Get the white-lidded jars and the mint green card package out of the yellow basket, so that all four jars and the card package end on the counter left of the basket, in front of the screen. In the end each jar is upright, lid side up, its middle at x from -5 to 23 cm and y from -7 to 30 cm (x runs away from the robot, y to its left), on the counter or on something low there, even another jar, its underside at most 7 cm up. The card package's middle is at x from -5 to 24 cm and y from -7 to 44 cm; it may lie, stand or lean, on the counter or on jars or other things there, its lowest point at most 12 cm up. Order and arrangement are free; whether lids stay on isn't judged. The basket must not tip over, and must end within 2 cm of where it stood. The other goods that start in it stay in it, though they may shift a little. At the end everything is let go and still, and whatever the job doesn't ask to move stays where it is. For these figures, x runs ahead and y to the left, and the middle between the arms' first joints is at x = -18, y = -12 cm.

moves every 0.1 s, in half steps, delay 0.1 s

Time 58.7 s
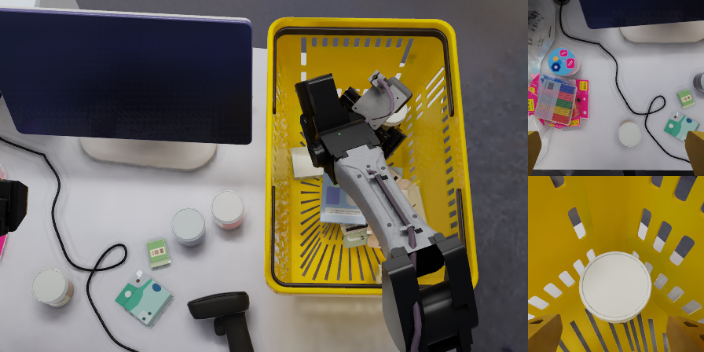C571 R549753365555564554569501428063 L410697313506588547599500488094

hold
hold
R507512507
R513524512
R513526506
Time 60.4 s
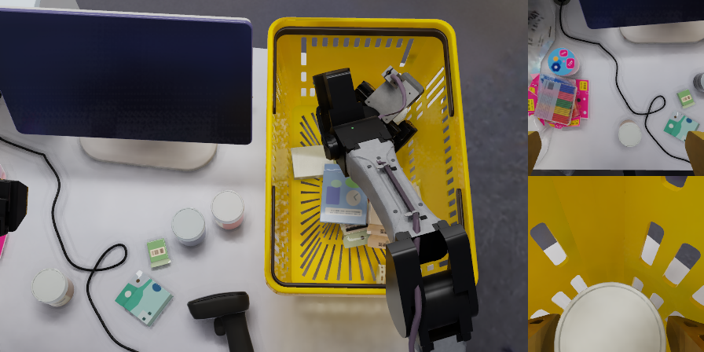C571 R556759371556563554568502426063 L410697313506588547599500488094

R498508500494494499500
R499510496492494499500
R499510496492496499500
R499510496494496499500
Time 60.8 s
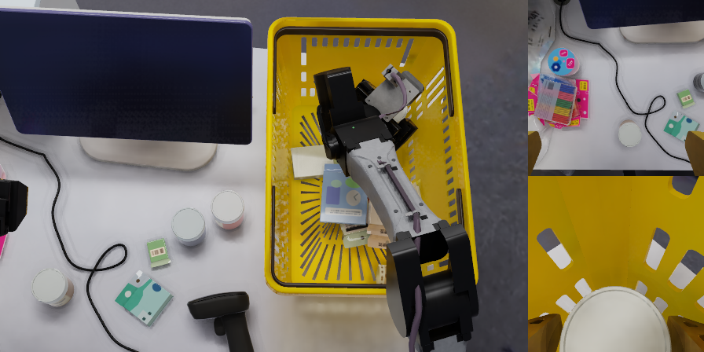C571 R555759372556563554568502427063 L410697313506588547599500488094

R499508496
R499508496
R501506496
R501506496
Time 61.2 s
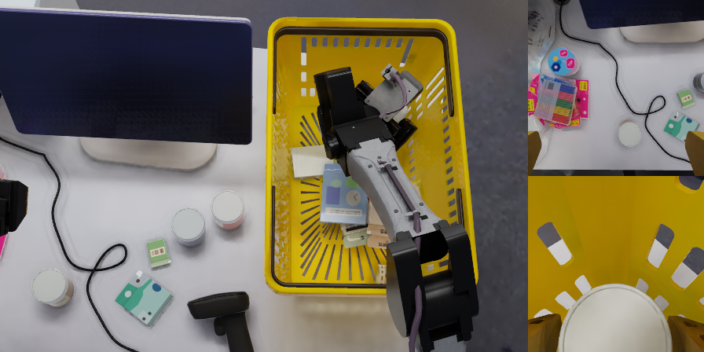C571 R555759371555563554569501428063 L410697313506588547599500488094

R501506496
R501506496
R501506496498500500460
R501504496498500500460
R500504498500500502460
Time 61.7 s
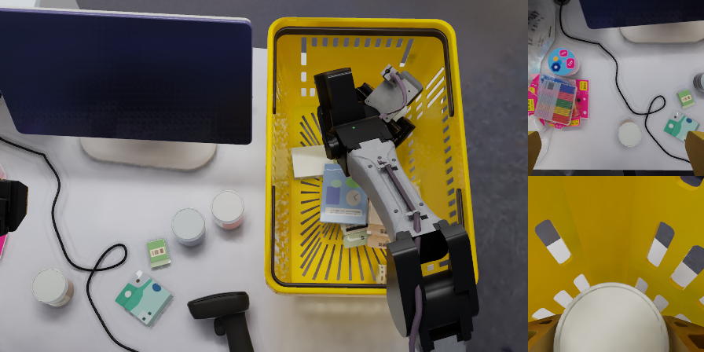C571 R555760371555563554569501428054 L410697313506588547599500488094

R500504498500500502460
R500504498500500502460
R500480498
R500456498
R498430498
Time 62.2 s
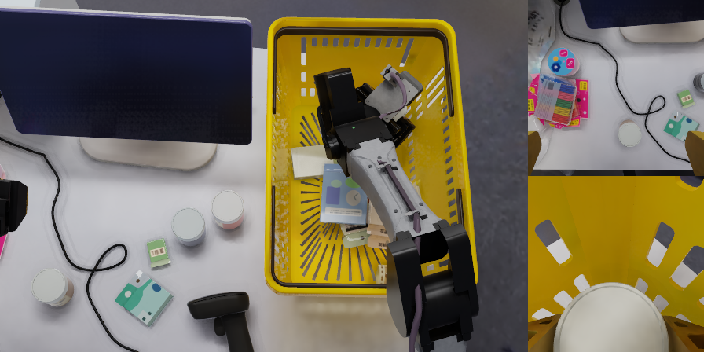C571 R556760371556564553569499428054 L410697313506588547599500488094

R497406504
R496396512510502503490
R497388520518502502490
R496394528524502503490
